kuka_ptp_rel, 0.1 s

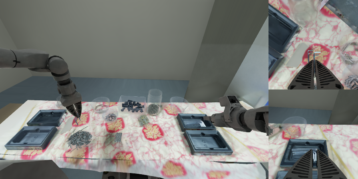R joints -129 -54 40 -139 94 -54 -43, 189 -390 89, 68 -7 -73, -4 -100 5, 12. L joints -21 62 127 -83 -175 33 63, 255 374 48, 1 0 -100, 61 -79 1, 3. Base. Camera -233 26 557, 84 -1 -54, -1 -100 0

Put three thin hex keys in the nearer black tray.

R: PTP_REL {A1 -0.12, A2 0.09, A3 1.16, A4 -0.06, A5 1.33, A6 -0.40, A7 -0.87}
R: GRIP(13.0)
L: PTP_REL {A1 -0.32, A2 0.54, A3 -0.14, A4 -0.02, A5 0.65, A6 1.91, A7 -0.47}
L: GRIP(0.0)
